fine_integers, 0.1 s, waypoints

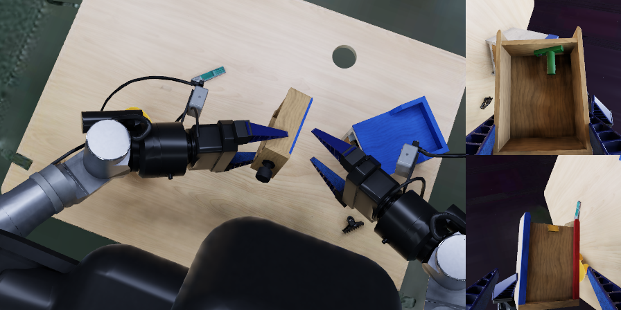R 334 -45 206, 47 83 -30, -27 -19 -94, 98. L 316 25 194, 46 -84 -29, 31 -15 94, 88. Camera 118 24 1226, 15 6 -99, 35 -94 0
33418,-4506,20599,-17844,6052,-2535,9778,31622,2471,19393,17531,6423,2151,8801

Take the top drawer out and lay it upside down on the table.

32958,-3858,20484,-17488,6478,-2318,9909,31797,2654,19795,17051,6907,2154,7778
